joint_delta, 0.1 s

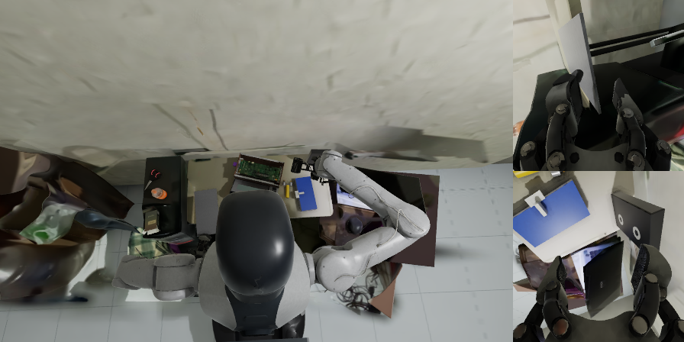R joints 20 -22 -21 -113 -22 -24 68, 420 -302 191, 26 1 -97, 93 -28 25, 84. L joints 78 -36 18 -91 159 51 -71, 134 268 -49, 88 -20 -43, -42 10 -90, 34. Camera 70 -22 1280, 31 0 -95, -5 -100 -2

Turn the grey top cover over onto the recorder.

R500500500500500500500501 L481494498500473494518499
